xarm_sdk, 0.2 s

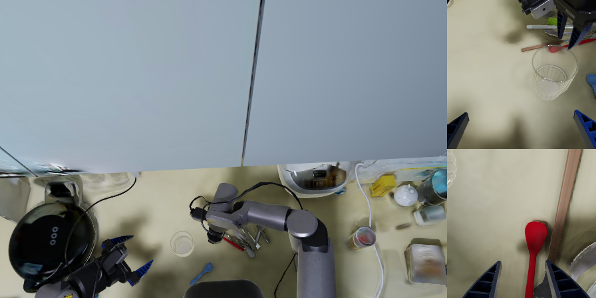R 360 -29 41, -7 7 -99, 86 -50 -10, 42. L 293 233 183, 52 -63 -58, -77 -64 0, 102. Camera 70 -25 1315, 46 -3 -89, -6 -100 0
right.set_servo_cartesian([360.0, -29.2, 40.5, -174.4, -1.5, 59.9])
right.set_gripper_position(351)
left.set_servo_cartesian([293.4, 232.7, 183.2, -179.7, -54.9, -50.4])
left.set_gripper_position(850)

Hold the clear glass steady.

right.set_servo_cartesian([405.2, -72.1, 38.5, -177.6, 0.1, 39.4])
right.set_gripper_position(348)
left.set_servo_cartesian([293.6, 232.9, 183.2, -179.6, -54.9, -50.5])
